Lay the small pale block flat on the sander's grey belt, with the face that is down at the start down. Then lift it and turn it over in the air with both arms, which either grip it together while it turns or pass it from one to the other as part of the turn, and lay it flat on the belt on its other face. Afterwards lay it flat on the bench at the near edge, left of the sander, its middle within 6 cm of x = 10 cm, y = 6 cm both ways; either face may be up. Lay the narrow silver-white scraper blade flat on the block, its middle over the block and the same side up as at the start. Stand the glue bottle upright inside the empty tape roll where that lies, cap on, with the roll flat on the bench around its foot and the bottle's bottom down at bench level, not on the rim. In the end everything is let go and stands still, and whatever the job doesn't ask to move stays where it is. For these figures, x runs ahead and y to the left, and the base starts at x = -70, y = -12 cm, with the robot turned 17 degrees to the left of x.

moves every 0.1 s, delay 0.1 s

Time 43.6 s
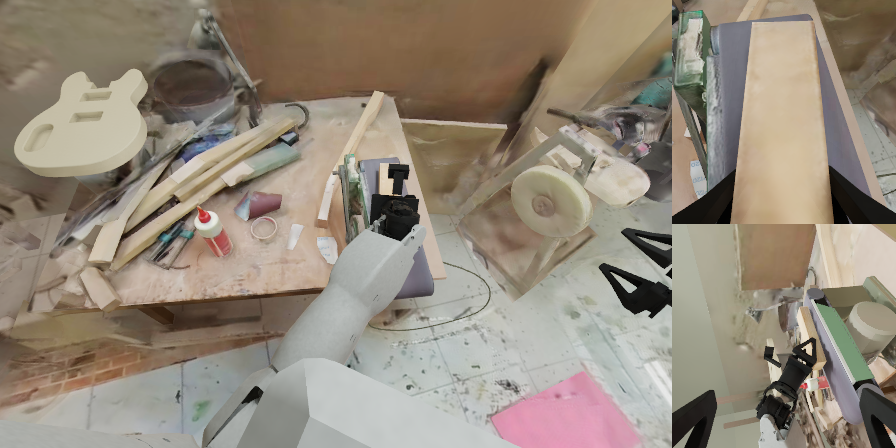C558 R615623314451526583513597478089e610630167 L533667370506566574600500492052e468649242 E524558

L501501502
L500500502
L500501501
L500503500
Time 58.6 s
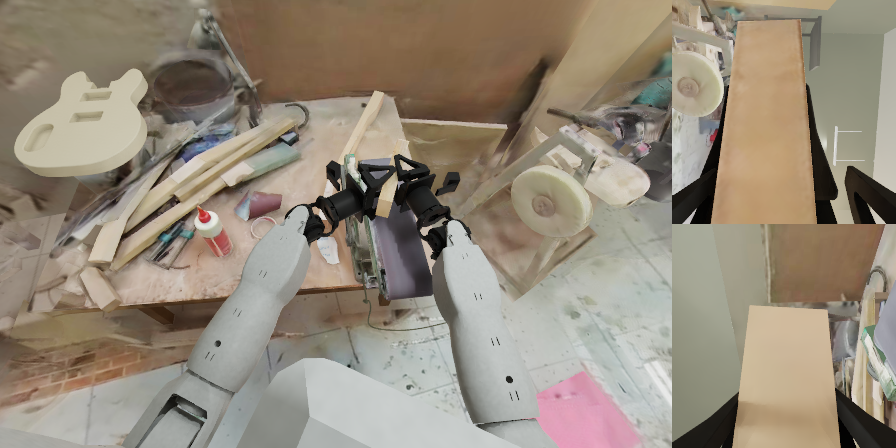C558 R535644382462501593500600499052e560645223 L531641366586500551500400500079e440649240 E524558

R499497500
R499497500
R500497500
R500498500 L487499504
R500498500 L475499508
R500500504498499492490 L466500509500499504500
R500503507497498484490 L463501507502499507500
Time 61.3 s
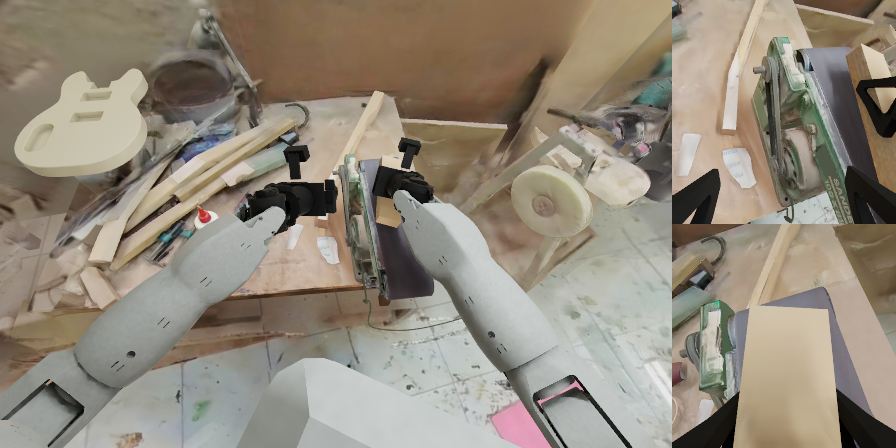C558 R534662386496564577598518490051e578632244 L490648363533564569594474478079e399633249 E524558

R504506503498500488490 L489500496504500515500
R503506503499500494490 L493499497503500510500
R503507502500500497490 L494498497502500508500
R504507501500501497490e494500500 L495498497502500507500
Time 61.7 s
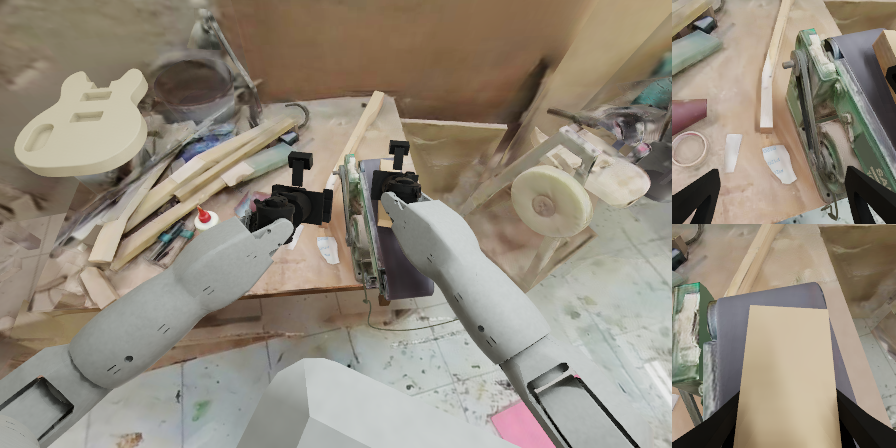C558 R534666386504566575600503492051e578630247 L486649361520566572597494478079e396631250 E524558

R503504501e494501499 L497498498502500505500
R501504501 L499498499
R499505500 L501498499
R501505500 L501497500
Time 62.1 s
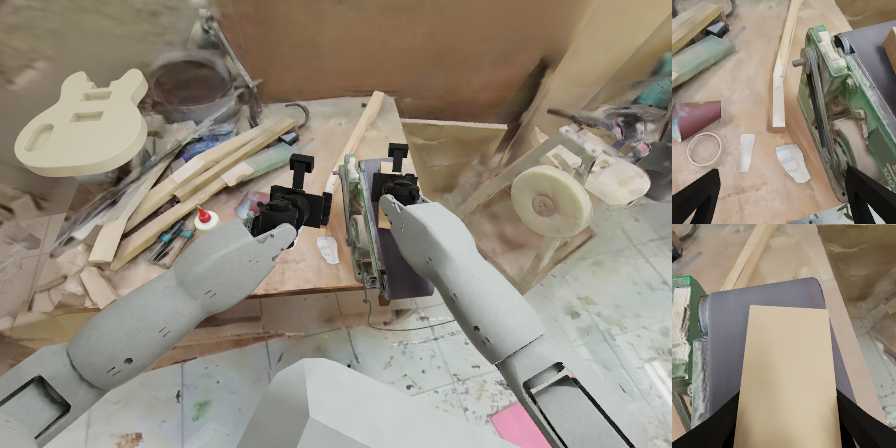C558 R535668387506566575600501492051e577630247 L484650361516566574598501479079e395631250 E524558

R502505500 L501497500
R502503500500500499521 L501498499e504502497
R501502500500500499521 L500498499e504502497
R502501500500501499519 L501499499
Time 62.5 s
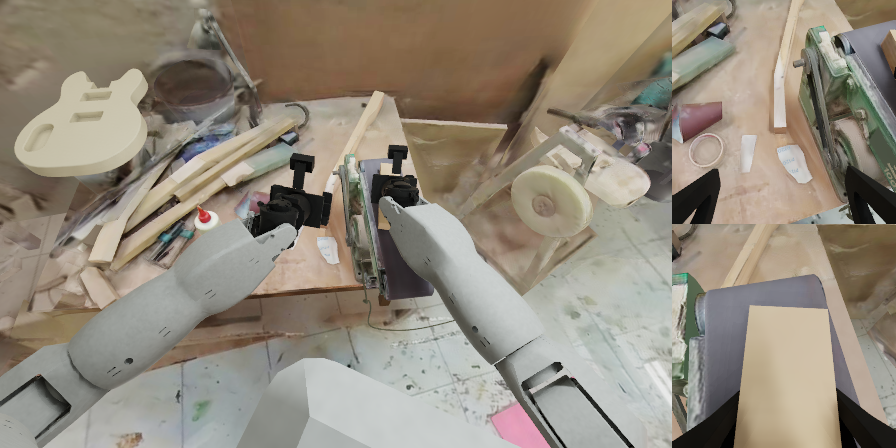C558 R535669387506565575600501492060e576630247 L484649361515565574598502478079e395631250 E524558

R503500500 L501498500
R502501499
R502501499
R502501499
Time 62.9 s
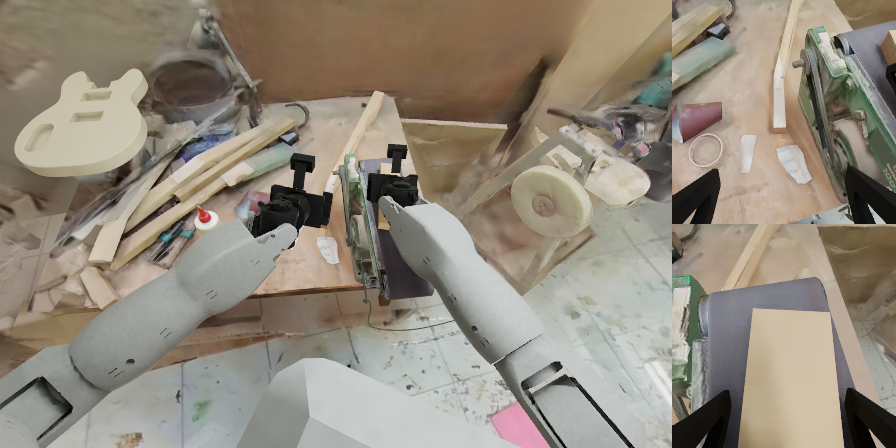C558 R535669387506565576600501492071e576630247 L484649361515565574598501478079e396631250 E524558

R502500500
hold
hold
hold
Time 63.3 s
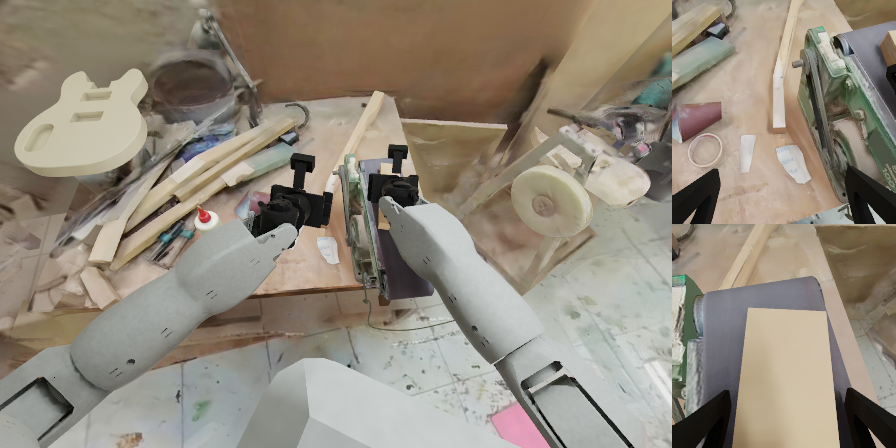C558 R535669387506565576600500491071e576630247 L484649361516566574598501478079e396631250 E524558

hold
R500486500500500500505
R500474500500500500505
R509468498500499501506
R520468496
R525475496
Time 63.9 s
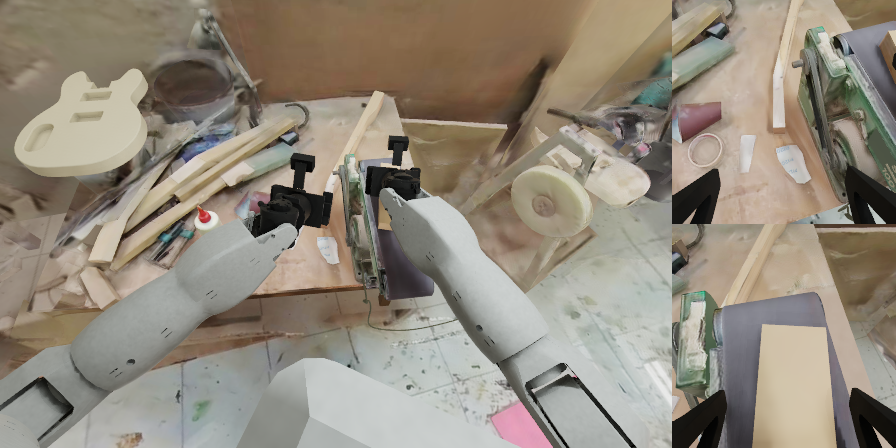C558 R534662387505565576600501492077e577630247 L484649361516566574598501478079e396631250 E524558

R535487494
R535492491
R536494490
R538494491
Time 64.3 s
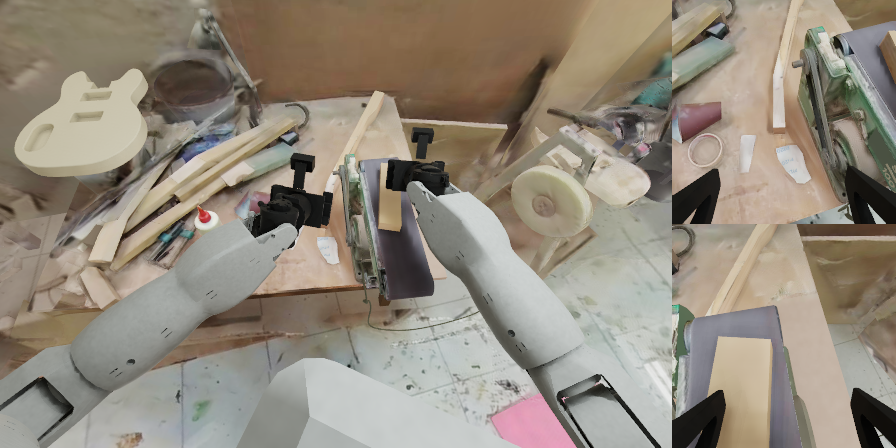C558 R547654385506565576600501491078e586629244 L484649361516566574598501478079e396631250 E524558

R539493491
R537493490
R537493490 L509500500e514507498
R538493490 L518501501500499500500e524513500
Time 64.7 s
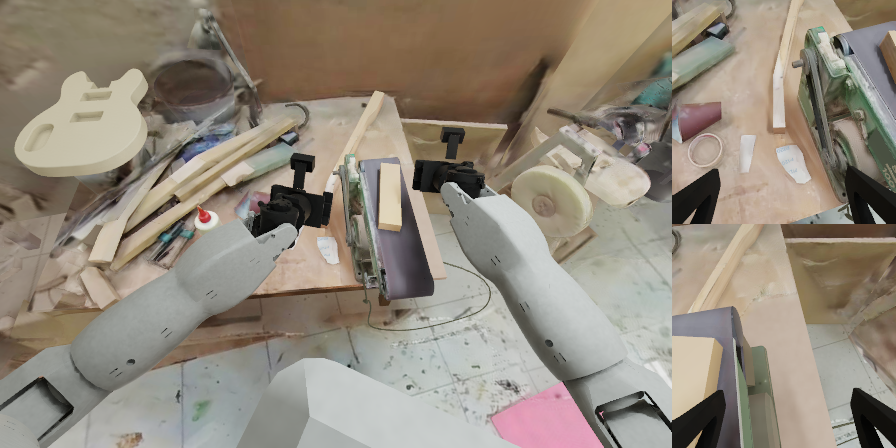C558 R561652382506565576600501491078e596627239 L485649361515566574598502478079e397632250 E524558

R537493490e532486489 L524501502
R538493491e533483490 L530501503499498499500
R541490492 L532501506500496500500
R541488493 L535500507501497499500
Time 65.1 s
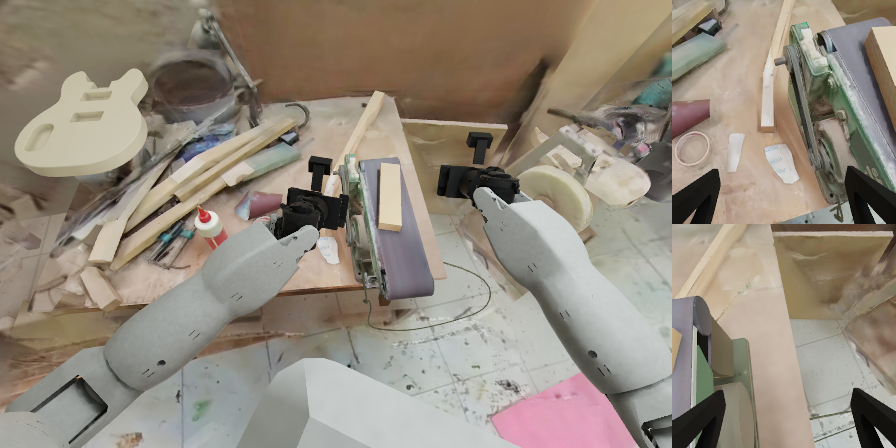C558 R575651377505566575600501492078e607624234 L494651361513566574598502481079e407638250 E524558

R538489492 L539501504500498498500e551518498
R537492491 L536502505500497499500e555518493
R537492491e528481488 L538503505500496499500e559517492
R537492491e529479489 L544506502499497499500e561514491
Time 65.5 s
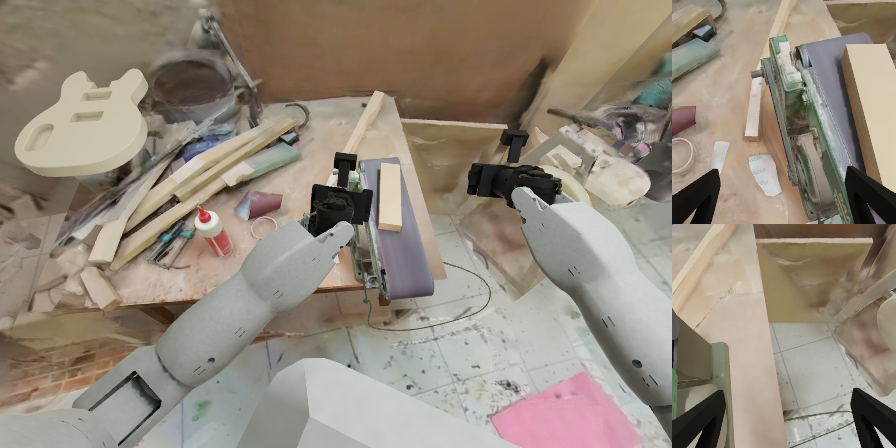C558 R589648375506565576600501491078e616620230 L506652363510565575599502485079e424644251 E524558

R541487492 L544504502499497499500
R538487493 L538501503500497499500
R524492495 L524499503
R509496497 L518499502500498499500e533502489
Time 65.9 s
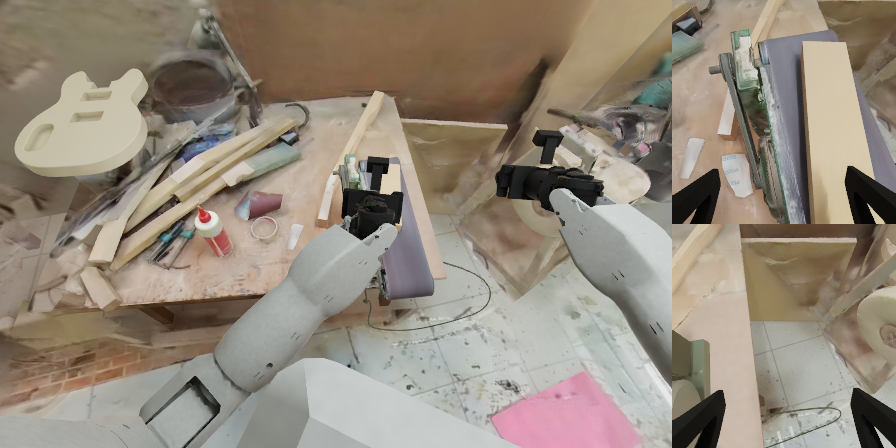C558 R604645372507565575600500491078e624614225 L522654364509566575599500488079e445649248 E524558

R499498499e507490501 L514501503e535501486
R495499500e507490502 L517502501
R500495501 L522503495
R505492502 L515501499500500500500e525498490
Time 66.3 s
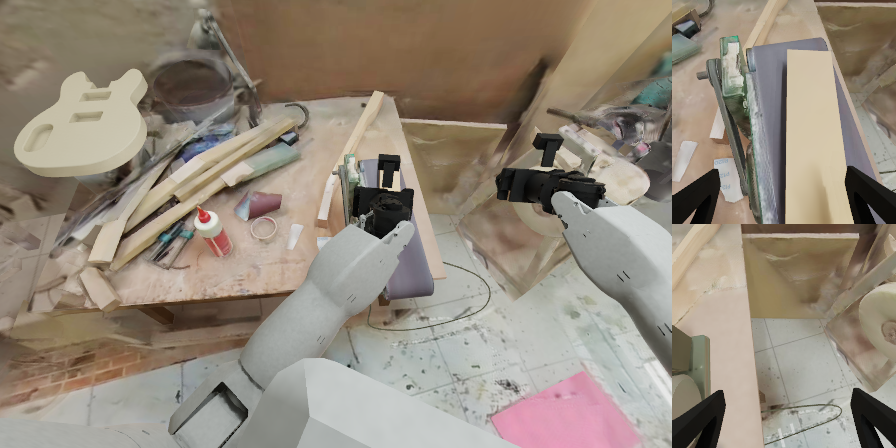C558 R602646371505566575600501492078e627612225 L527655364507565575599501490079e456649245 E524558

R504494501 L507499503e526498488
L508500500499498499500
Re506491501 L514502496
Re507489502 L509501500500499500500
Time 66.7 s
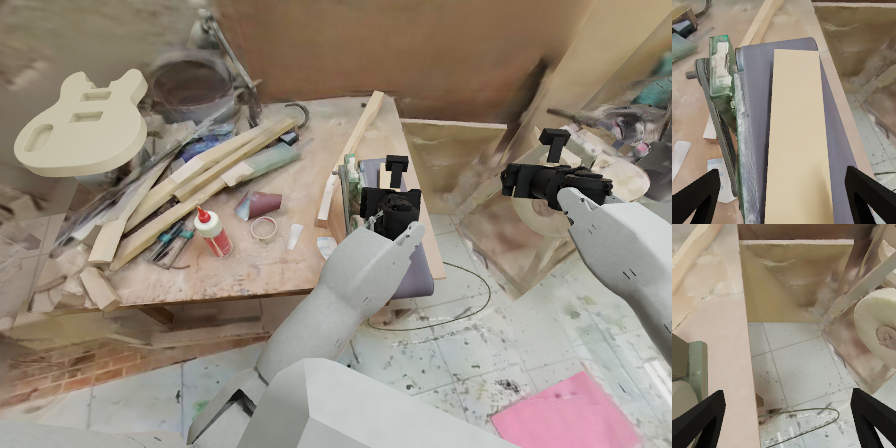C558 R604644372506565576600501491078e627611225 L530655365506565576600501491079e462649242 E524558

R503495501 L507500501e516497494
R504494501 L504498501e514497494
L504498499
R497501499 L503499498
